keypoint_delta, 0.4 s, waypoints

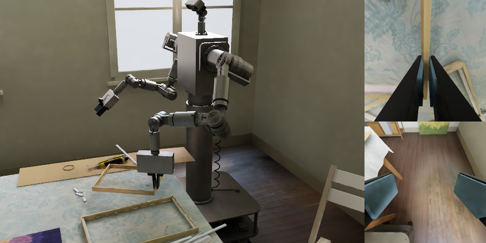R -522 729 2182, -69 68 -26, -34 1 94, 82. L -111 802 1405, 1 100 0, 99 -1 -15, 5. Base. Camera 864, 0 34 94, 100 0 0

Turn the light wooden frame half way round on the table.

R500501500500500500500499500 L461501452491499490510499507 B500500500
